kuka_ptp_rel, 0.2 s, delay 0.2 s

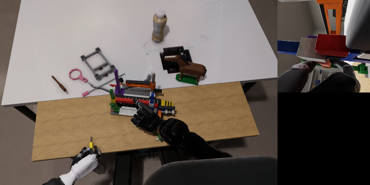R joints -34 -9 40 -15 118 -13 -70, 454 59 122, 76 63 18, 16 10 -98, 22, tips -1 93 171, -1 137 178, -14 100 120, -32 100 120, -50 102 118. L joints 8 55 -30 -23 133 -4 19, 309 245 17, 87 5 -50, 5 -100 -1, 32, tips -1 97 165, -5 145 174, 7 102 116, 26 106 115, 44 111 111. Camera 117 64 872, 44 -3 -90, -8 -100 0

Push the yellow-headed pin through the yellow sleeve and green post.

R: GRIP(0.0)
L: PTP_REL {A1 -0.24, A2 -0.58, A3 -0.18, A4 1.20, A5 0.64, A6 0.54, A7 0.62}
L: GRIP(0.0)
L: SET_thumb({thumb_x 0.3, thumb_y 8.2, thumb_z -3.8})
L: SET_index({index_x 1.1, index_y -8.9, index_z -2.2})
